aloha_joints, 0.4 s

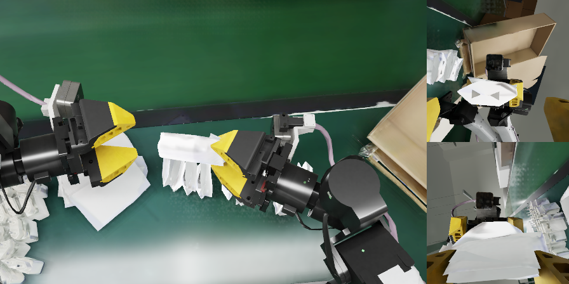R joints 21 42 16 20 -38 96, 219 -15 221, 51 86 -7, -18 3 -98, 57. L joints 16 86 62 -87 79 11, 251 111 234, 21 -96 -19, 20 -15 97, 85. Camera 59 9 804, 30 -3 -95, -9 -100 0
[0.278, 1.506, 1.090, -1.517, 1.376, 0.197, 0.90, 0.358, 0.734, 0.285, 0.349, -0.672, 1.678, 0.61]

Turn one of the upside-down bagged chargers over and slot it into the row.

[0.343, 1.507, 1.087, -1.494, 1.378, 0.181, 0.91, 0.274, 0.985, 0.698, -0.295, -0.928, 0.805, 0.54]
